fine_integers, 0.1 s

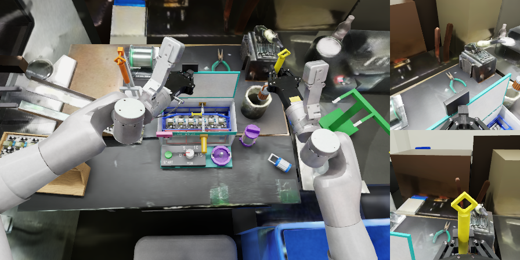R 598 -258 269, 97 18 -14, 18 -98 0, 16. L 592 -19 259, 76 -52 -39, -56 -83 0, 0. Camera 150 -1 865, 41 -4 -91, -3 -100 3
59760,-25819,26924,-22816,-2120,-19776,1592,59208,-1853,25879,22757,-7020,15006,0

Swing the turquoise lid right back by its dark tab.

59760,-25818,26927,-22805,-2111,-19789,0,60050,-1827,25993,22868,-7067,14901,0
